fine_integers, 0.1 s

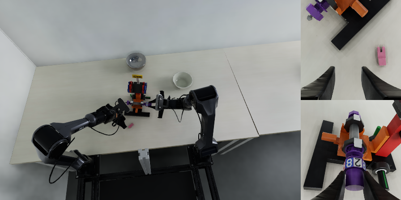R 316 -65 58, 30 82 -49, 94 -18 29, 22. L 241 116 86, 32 -17 -93, -81 -56 -18, 34. Camera -156 -33 998, 47 -3 -88, -9 -100 -1
31605,-6548,5780,-17087,-16731,-12674,2180,24127,11648,8565,-27113,14647,-5751,3444

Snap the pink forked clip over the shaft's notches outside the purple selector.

31611,-6545,5781,-17065,-16729,-12683,0,21989,9829,7116,-28293,13801,-3289,3417
